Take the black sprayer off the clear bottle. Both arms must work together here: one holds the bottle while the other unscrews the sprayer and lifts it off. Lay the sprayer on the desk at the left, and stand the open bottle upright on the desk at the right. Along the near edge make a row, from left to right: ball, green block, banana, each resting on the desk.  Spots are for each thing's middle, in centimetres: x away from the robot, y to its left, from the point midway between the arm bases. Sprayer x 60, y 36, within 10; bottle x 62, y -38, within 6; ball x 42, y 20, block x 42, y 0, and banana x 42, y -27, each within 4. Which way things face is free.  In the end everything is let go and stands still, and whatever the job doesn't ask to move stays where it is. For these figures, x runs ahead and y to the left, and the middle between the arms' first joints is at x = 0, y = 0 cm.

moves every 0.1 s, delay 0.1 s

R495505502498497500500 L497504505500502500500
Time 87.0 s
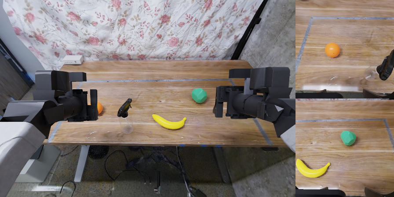C547 R561603330505566575600497495073 L435607330499570572600500501072

R490510504497494500500 L494508509499505500500
R481514509496489499500 L486512518499510500500
R473518513495484497500 L479517525499516500500
R466523513492480496500 L475520530499521501500
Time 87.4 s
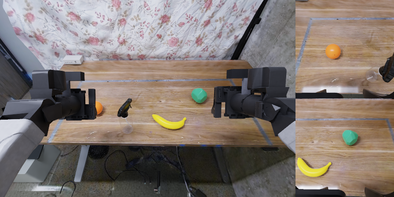C547 R558606331501568573600497502073 L430610334502570571600500497072

R466525511491478496500 L476520531500525501500
R472522508493481497500 L484515527502524501500
R472524505492481496500 L485517525501525500500
R470526505491479496500 L484521524500526499500
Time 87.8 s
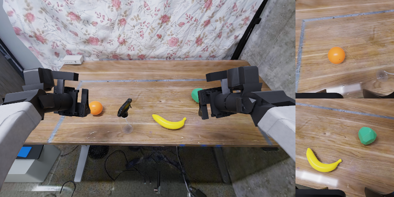C547 R549612335490574567598495521073 L422616342515571569598500479072

R473524504491482496500 L486519520499523499500
R473526504490481496500 L484524517497523499500
R472527502490480496500 L485525516497524499500
R474524502491482497500 L487521515497522499500
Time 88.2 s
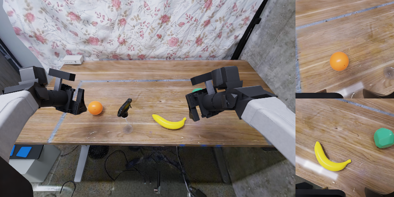C547 R541618338481578559592494538073 L415620351528571564591500460072

R471528501490480496500 L486526516497521499500
R469530501489478496500 L488530515496522498500
R475525500490482496500 L493526511497518498500
R473528500490482496500 L500528510496515498500
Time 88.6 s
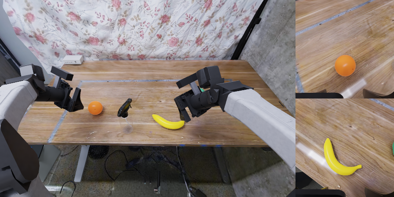C547 R531624341473583549583495555073 L408626360539571559583502444072

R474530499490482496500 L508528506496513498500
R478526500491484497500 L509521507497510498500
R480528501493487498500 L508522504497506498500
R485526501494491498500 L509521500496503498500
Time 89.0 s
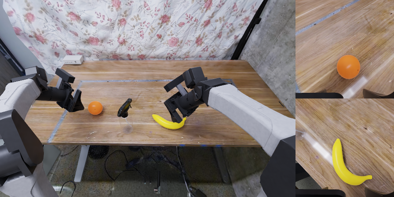C547 R525631344468586540574496567073 L408631363543572554578501437072

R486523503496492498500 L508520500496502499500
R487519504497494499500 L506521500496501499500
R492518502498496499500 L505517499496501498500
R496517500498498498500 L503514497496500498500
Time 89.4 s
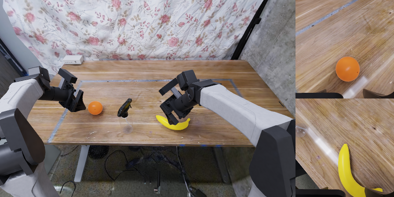C547 R522635345468587536571497570073 L409632364544572555577502436072

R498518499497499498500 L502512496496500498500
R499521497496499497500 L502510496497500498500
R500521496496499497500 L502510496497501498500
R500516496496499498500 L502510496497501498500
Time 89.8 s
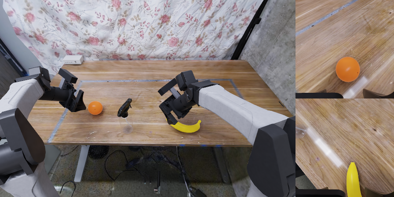C547 R521636346467587537571497570073 L409632364544572554577502436072

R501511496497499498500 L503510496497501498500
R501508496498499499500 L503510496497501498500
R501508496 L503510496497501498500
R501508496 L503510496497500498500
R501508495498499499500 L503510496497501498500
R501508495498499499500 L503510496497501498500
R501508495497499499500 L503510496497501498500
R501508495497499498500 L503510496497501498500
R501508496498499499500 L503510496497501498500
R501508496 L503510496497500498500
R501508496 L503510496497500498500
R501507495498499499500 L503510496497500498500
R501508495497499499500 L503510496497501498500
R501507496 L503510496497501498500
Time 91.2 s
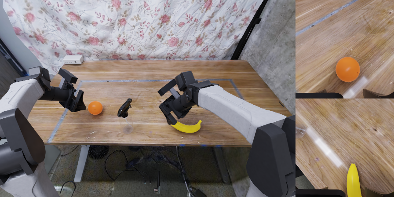C547 R521637346467587537571497570073 L409632364544572554577502436072

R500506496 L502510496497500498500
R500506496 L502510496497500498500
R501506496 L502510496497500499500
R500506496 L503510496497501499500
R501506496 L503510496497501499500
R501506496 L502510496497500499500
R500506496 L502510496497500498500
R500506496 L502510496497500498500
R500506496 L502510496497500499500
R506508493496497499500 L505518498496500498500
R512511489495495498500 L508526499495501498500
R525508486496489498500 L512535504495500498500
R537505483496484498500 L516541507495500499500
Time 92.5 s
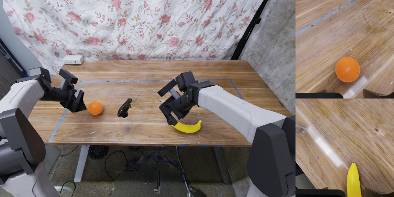C547 R523638345466587535568497574073 L410634364545572554576501435072

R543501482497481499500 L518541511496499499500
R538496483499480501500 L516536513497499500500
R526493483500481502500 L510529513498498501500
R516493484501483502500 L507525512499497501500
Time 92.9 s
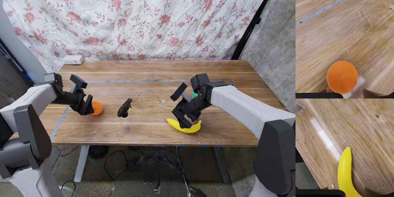C547 R537639342463589528557499582073 L417644368547572551575498434072

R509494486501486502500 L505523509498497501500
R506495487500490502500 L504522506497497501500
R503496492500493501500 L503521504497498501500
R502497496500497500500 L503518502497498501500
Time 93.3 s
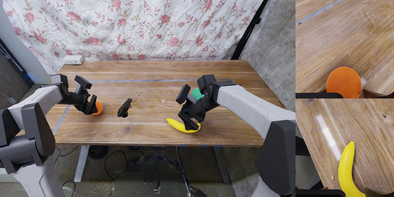C547 R539639340458588524547499588073 L418647371546572552576499435072

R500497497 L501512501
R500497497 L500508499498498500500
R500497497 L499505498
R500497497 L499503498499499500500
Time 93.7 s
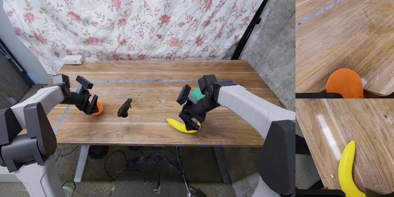C547 R539639340458588524547498588073 L419647372545572553576500435072

R500497497 L499503498
R501497497 L499504498
R501497497 L499504498
R500497497 L499504498
R500497497 L500503498
R500497497 L500503498
R501497497 L500504498
R501497497 L499504498
R500497497 L500503498
R500497497 L500504498
R500497497 L500504498
R501497497 L499503498
R500497497 L500504498
R498502497 L500504498498499500472
R495506498 L500504498498499500472
R493518499 L499504498498499500475
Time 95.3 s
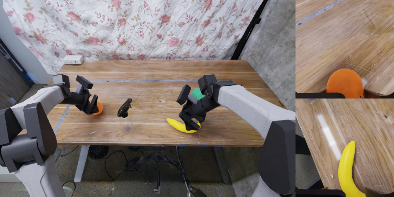C547 R539639340458588524546498589073 L418647372545572553576500435069

R490528502498501499500 L499504498498499500476
R486535504 L499494498499499500476
R484538508 L499484498500499500490
R487535508 L499470494
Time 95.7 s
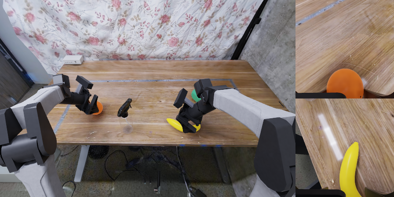C547 R535647340458588522545499589073 L419647371545572553576500435069

R489530508500503499500 L498456490
R494519507501503499500 L498457492
R497513506501503499500 L499457492503500501490
R498511504 L500462492
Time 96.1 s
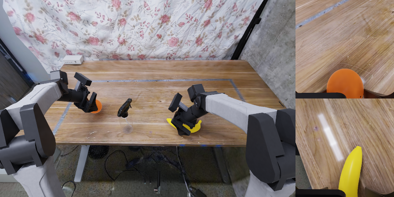C547 R533653342458588523546499589073 L419639370545572553576500435069

R499511502499502498460 L501479492500500500490
R499513499498502498460 L501491494498499500490
R500513498497502498460 L500495496
R501513498498502498471 L499494497
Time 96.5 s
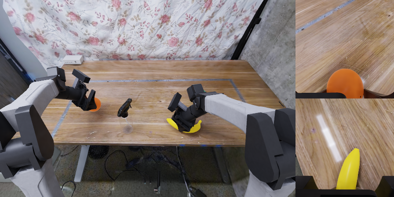C547 R532653343458587524546498589036 L419637369546572552576499435069

R501513498497501498475 L499494498
R501514497497501498476 L499494498
R501514497497501498476 L499493498
R501514497497501498490 L499494498
R501499499499501499490 L499494498
R501485500501501499490 L499493498
R501482500 L499493498
R503473497 L499493498
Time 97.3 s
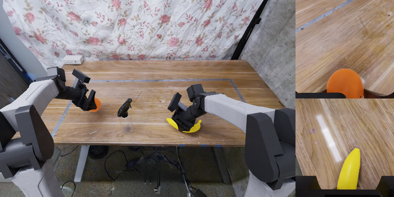C547 R532653343458588524546498589035 L419637369546572552576499435069

R504466497 L499493498
R504461497 L499493498
R504462498503501500490 L499493499
R504467497503501500490 L499493500
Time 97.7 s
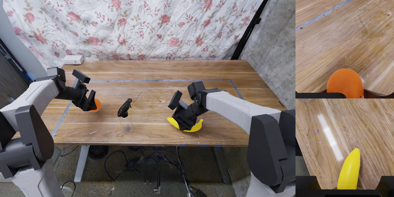C547 R532647342458588523546499589035 L420637368546573551576498435069

R504472496 L498493501
R503476495 L499494501
R503476497 L499495501
R502481499 L499496500
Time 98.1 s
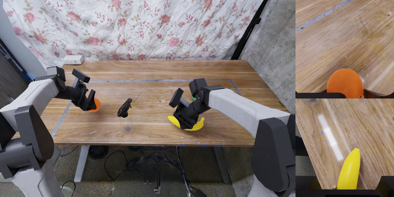C547 R533644340458588522546499589035 L419636368545573551576498435069

R501486500502501500490 L500496500
R500490501 L500497500
R501490501 L500497500
R501490501 L500497500
R502490501 L500497500
R502490501 L500497500
R502490501 L500498500
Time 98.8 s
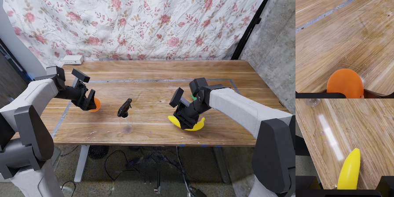C547 R533643340458588522546499589035 L419636368545573552576499435069

R502490501
R502490501
R501490501
R501491501
R501494500
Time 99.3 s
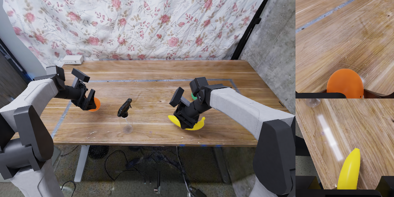C547 R533641340458588524546498589035 L419636368545573552576499435069

R501497500
R500497500
R500497500
R501497500
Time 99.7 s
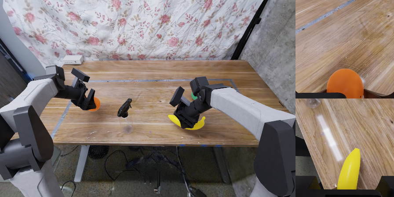C547 R533641340459588524547498588035 L419635368545573552576499435069

R501497500
R501497500
R500497500
R500497500
R500497500
R501497500
R505496502500502500490 L505500496500503499490
R509496503499504500490 L511498492500506499490
R519497506501507500490 L519499485501511499490
R530498509502511499490 L526501479500516498490
R538507510501514499490 L534503474500521498490
R540515510499515499490 L539505473500525498490
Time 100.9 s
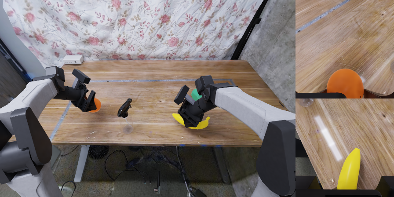C547 R541640342461588528555497584035 L423634364549572549570501429069

R529517507498511500490 L532505476499521498490
R529517507498512500490 L533505474499522497490
R532518509498513500490 L534505472500524497490
R533524508497513500490 L536509469499525497490
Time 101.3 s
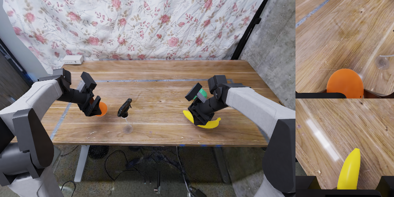C547 R551641344466588534566497575035 L431635358557572538555501416069

R534530507497513500490 L537512469499525497490
R523539504496509500490 L529524478499520497490
R513544502496506500490 L521536485499515497490
R505537501497503500490 L512530492499509497490
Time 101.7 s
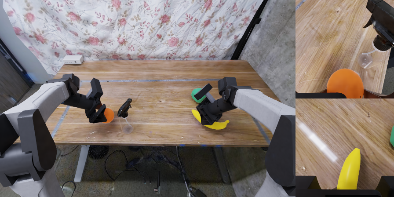C547 R560647346470588537574497567035 L440640351564572525537499407069

R502533501 L507528497500506497490
R501530502 L506527502500504497490
R500527503 L506527501499503497490
R500526501 L505525500498503497490
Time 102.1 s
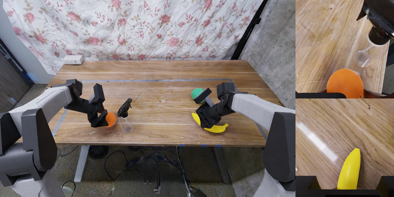C547 R560652346471588537575497566035 L440645350565572524535501406069

R498514501499499501522 L503516500499502498490
R497503501500499501522 L502508500
R496503501499499501521 L502508499
R497503501 L502508499
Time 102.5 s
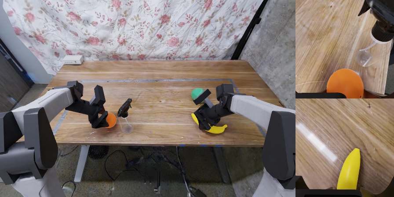C547 R561653346471588538575497566058 L440646351565572525534501406069

R499495500500499502500 L503508499
R500487500501498502500 L503508498
R504476498 L504508498
R506467496503498502500 L503508498
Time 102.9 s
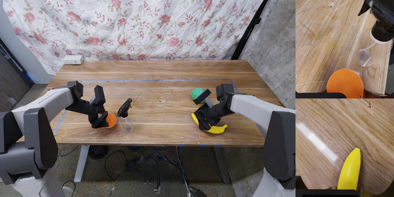C547 R560651346470588537575498566057 L440646351565572525534502406069

R511461505508501500507 L504508498
R513460513511502498507 L503508498
R509471515510502498505 L504508498
R508475523511503498504 L503508498
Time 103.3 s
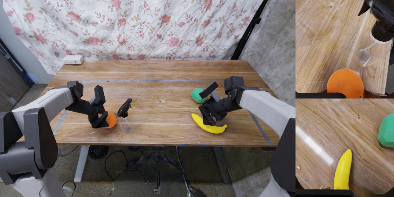C547 R564639348472584546576490564064 L440646351565572525534502406069

R509477529514504497500 L504508498
R510475534516505497500 L503508498
R509475544518505497506 L504508498
R508475550520506497506 L504508498
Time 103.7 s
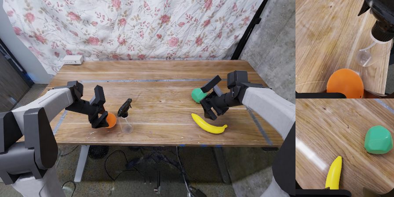C547 R566634354476580555578482560068 L440646351565572525534502406069

R506480545518505497500 L504508498
R506484545517505497500 L503508498
R506488542515505497500 L503508498
R504488543514505498500 L503508498
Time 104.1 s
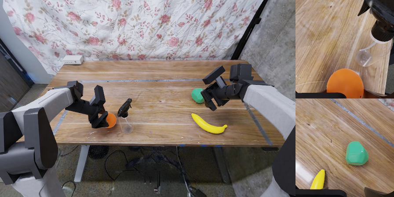C547 R569626365482569570580469551072 L440646351565572525534502406069

R502495533510503498500 L504508498
R500502530508502499500 L504508498
R499508527505501499500 L503507498
R498511527504501500500 L502506498
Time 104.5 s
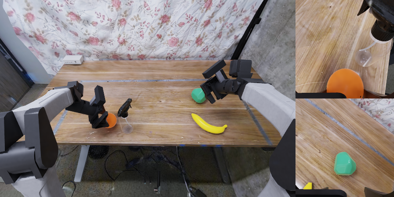C547 R569622373485562577581462545072 L441646351565572524533502406069

R498511525504501500500 L502506498
R498510520503501500500 L503506498
R497510517 L503506498
R496511517 L502506498
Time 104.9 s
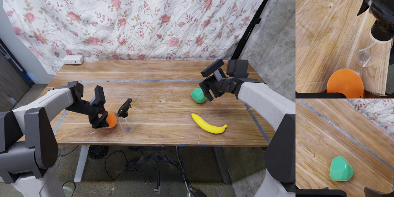C547 R569623377487559579581461543072 L441646351565572524533502406069

R496514516 L502506498
R496515514 L502506498
R497514508 L503506498
R498511504 L502506498
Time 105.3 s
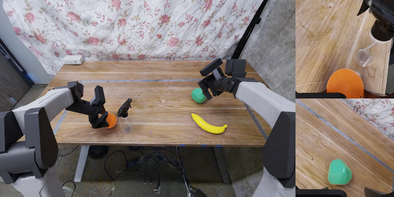C547 R569624379487559580581460543072 L441646351566571524533501406069

R498509504 L502505498
R498509504 L501504499
R498510504 L502503499
R498510503 L501503499
R498510504 L501503499
R498510504 L501503499
R498510503 L502503499
R498510503 L502503499
R498510503 L501503499
R498510503 L501502500
R498510503 L501502500
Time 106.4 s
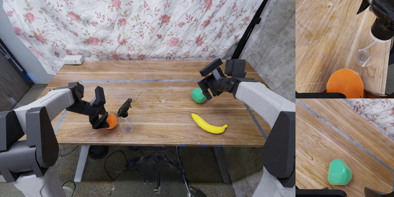C547 R569624380487558580581460542072 L441647351566571523533500406069

R498510503 L501502500
R498511502
R498512501
R498511500
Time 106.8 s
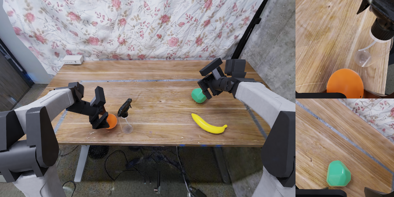C547 R569624380487557581581459542072 L441647351567571523533500406069

R498511500
R499509499
R499507499
R500507499
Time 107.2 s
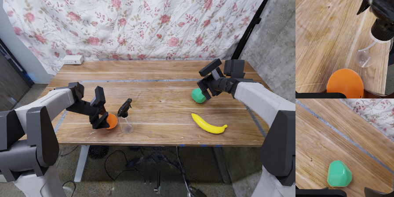C547 R569625380487558580581460542072 L441647351567571523533500405069

R500507499
R500507499
R500507499
R500507499
R500507499
R500506499
R500503499
